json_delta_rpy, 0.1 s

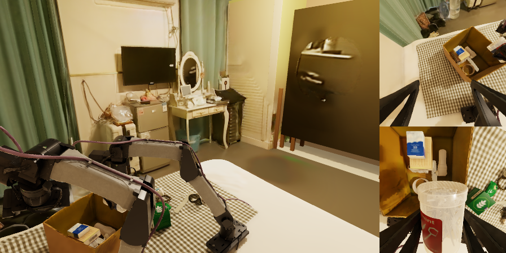R 289 93 214, 17 3 -98, 32 -95 3, 61. L 230 340 361, 65 -6 -76, -25 -96 -13, 89. Camera -439 409 772, 68 -66 -32, -69 -72 0

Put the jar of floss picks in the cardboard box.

{"right": {"position": {"x": -0.4, "y": 0.4, "z": -13.0}, "rotation": {"roll": -1.5, "pitch": 1.3, "yaw": 0.0}, "grip": 0.63}}
